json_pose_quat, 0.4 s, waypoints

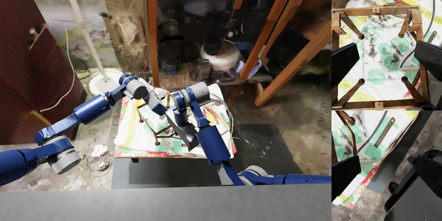R 442 -85 187, 8 -15 -99, -85 -53 1, 86. L 629 4 190, 27 -42 -86, -84 -54 0, 86. Base. Camera 119 1 831, 61 -1 -79, -2 -100 -1
{"right": {"position": [0.442, -0.085, 0.187], "rotation": [0.044, 0.872, -0.482, 0.072], "gripper": 0.086}, "left": {"position": [0.629, 0.004, 0.190], "rotation": [0.124, 0.845, -0.466, 0.230], "gripper": 0.086}, "base": [0.000, 0.000, 0.000]}

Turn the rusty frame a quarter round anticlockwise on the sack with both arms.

{"left": {"rotation": [0.124, 0.846, -0.465, 0.231]}, "base": [0.019, 0.006, 0.002]}
